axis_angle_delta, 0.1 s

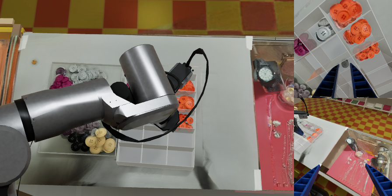R 239 -410 223, 73 32 -61, 39 -92 -1, 102. L 396 -22 38, 10 -9 -99, -63 -77 0, 24. Camera 126 19 888, 35 -2 -93, -6 -100 0

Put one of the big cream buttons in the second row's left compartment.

left position: -0.2 0.1 0.7; rotation: 0.32 0.37 -0.87 0.2; gripper: 2.4
